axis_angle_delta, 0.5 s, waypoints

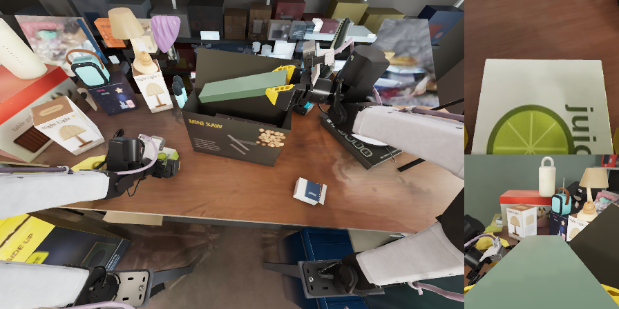R 427 -127 317, 27 96 1, 96 -27 3, 60. L 379 236 32, 68 -20 -71, -29 -96 0, 93. Camera 52 -4 562, 55 -4 -84, -4 -100 2

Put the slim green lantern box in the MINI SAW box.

right position: 0.2 0.2 -3.2; rotation: -0.14 0.82 0.56 1.9; gripper: 5.4
left position: 0.0 0.0 0.0; gripper: 9.4
